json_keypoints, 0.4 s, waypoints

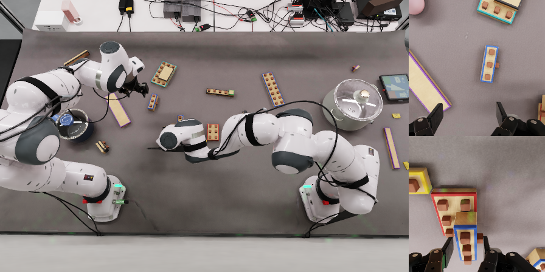R 316 175 63, 51 1 -86, 1 100 1, 45. L 438 377 174, 0 0 -100, -3 -100 0, 76. Camera -154 26 1214, 34 1 -94, 1 -100 -1
{"right": {"points": [254.5, 174.0, 165.5, 315.8, 142.5, 62.1, 316.5, 207.2, 63.0]}, "left": {"points": [438.0, 377.4, 294.0, 436.7, 329.3, 174.1, 439.1, 425.0, 173.9]}}

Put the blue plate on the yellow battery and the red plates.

{"right": {"points": [245.2, 169.5, 174.4, 304.6, 113.9, 70.8, 307.8, 222.4, 71.3]}, "left": {"points": [438.1, 377.2, 294.1, 436.7, 329.3, 174.2, 439.2, 424.6, 174.0]}}
